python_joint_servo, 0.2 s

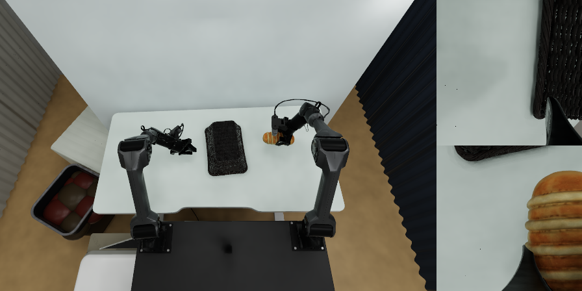R joints -5 129 -93 23 63 -102, 433 -240 138, 0 33 -95, 100 -9 -3, 56. L joints 4 133 -77 -57 56 39, 397 176 89, 4 -71 -71, 7 -70 71, 24. Camera -145 36 1144, 47 1 -88, -1 -100 -1
right.servo_j([-0.089, 2.252, -1.623, 0.409, 1.097, -1.783])
right.gripper.move(0.056)
left.servo_j([0.061, 2.317, -1.336, -0.986, 0.985, 0.687])
left.gripper.move(0.024)

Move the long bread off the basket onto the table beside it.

right.servo_j([-0.161, 2.264, -1.583, 0.419, 1.077, -1.878])
right.gripper.move(0.050)
left.gripper.move(0.022)
